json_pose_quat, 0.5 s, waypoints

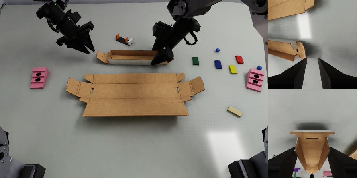R 429 -76 17, 4 53 -85, -100 5 -1, 55. L 442 168 48, -1 -50 -86, 13 86 -50, 25. Camera -88 8 471, 62 -1 -78, -2 -100 0
{"right": {"position": [0.429, -0.076, 0.017], "rotation": [0.203, -0.662, 0.697, 0.187], "gripper": 0.055}, "left": {"position": [0.442, 0.168, 0.048], "rotation": [0.010, 0.064, 0.963, -0.260], "gripper": 0.025}}

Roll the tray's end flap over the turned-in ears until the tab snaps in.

{"right": {"position": [0.428, -0.076, 0.017], "rotation": [0.202, -0.662, 0.697, 0.187], "gripper": 0.052}, "left": {"position": [0.441, 0.148, 0.026], "rotation": [-0.005, 0.025, 0.961, -0.274], "gripper": 0.024}}
